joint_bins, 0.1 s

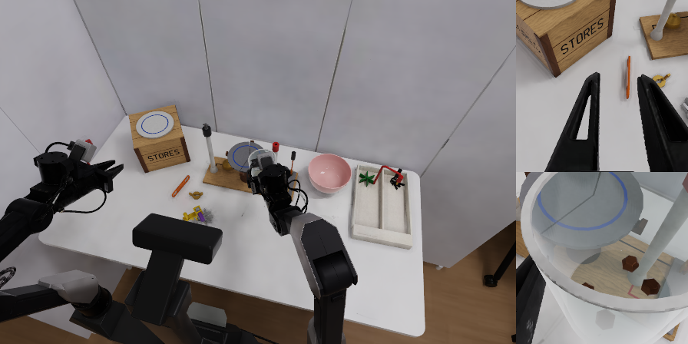R joints 34 109 -60 -28 -9 -3, 430 -76 185, 84 38 -39, 45 -89 9, 84. L joints -1 63 -48 9 -8 3, 283 299 277, 89 -17 -42, -18 -98 1, 28. Camera -138 -195 965, 57 14 -81, 24 -97 0

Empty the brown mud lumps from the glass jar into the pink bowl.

113 122 126 142 143 110 113 128 128 128 128 128 128 74
